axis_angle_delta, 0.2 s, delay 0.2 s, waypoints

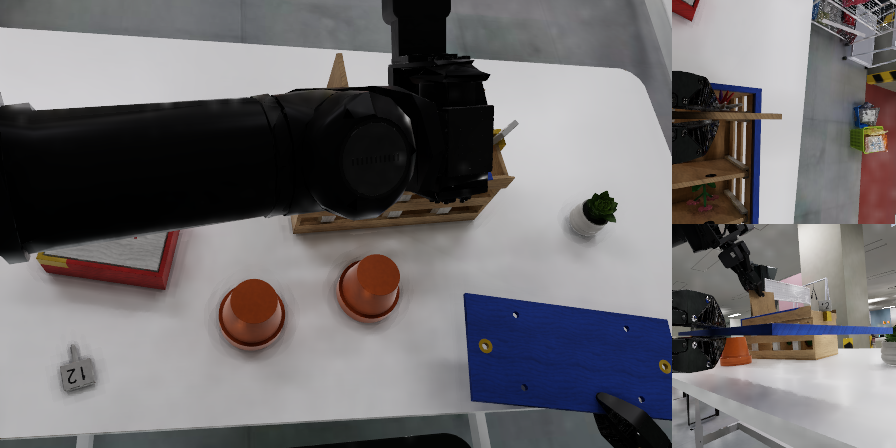R 221 -250 71, 81 59 1, -3 6 -100, 6. L 534 63 221, 64 4 -77, 7 -100 0, 7. Camera 151 209 735, 43 -20 -88, -10 -98 17

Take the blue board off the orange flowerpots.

right position: -2.1 -4.5 -3.5; rotation: -0.75 -0.27 -0.60 3.3; gripper: 0.0
left position: -0.3 -0.1 -0.7; rotation: -0.32 0.49 -0.81 0.9; gripper: 0.0
